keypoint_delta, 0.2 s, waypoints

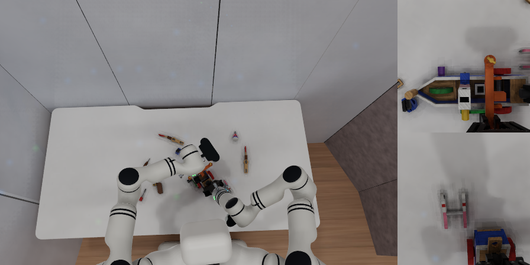R 44 1279 235, -26 87 42, -84 1 -55, 14. L -25 1269 269, -2 100 3, 54 4 -84, 11. Camera 1350, 0 94 34, 100 0 0

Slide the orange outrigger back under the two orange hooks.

R500500500488500492512500507 L503510499494500511506501492
